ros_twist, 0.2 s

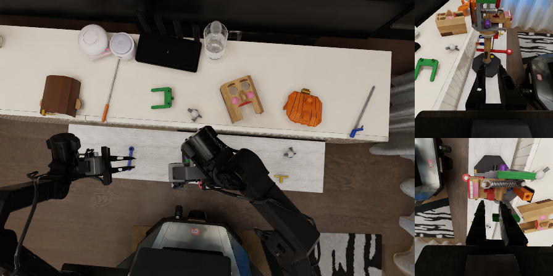R 342 -23 191, -3 26 -97, 99 12 0, 19. L 332 179 130, 16 -95 -27, -99 -17 1, 19. Camera 384 -34 870, 5 1 -100, 8 -100 -1

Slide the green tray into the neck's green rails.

right_twist: {linear: {x: 0.000, y: 0.000, z: 0.000}, angular: {x: 0.00, y: 0.00, z: 0.00}}
right_gripper: {position: 0.019}
left_twist: {linear: {x: 0.042, y: -0.021, z: -0.030}, angular: {x: 0.15, y: 0.30, z: 0.12}}
left_gripper: {position: 0.019}
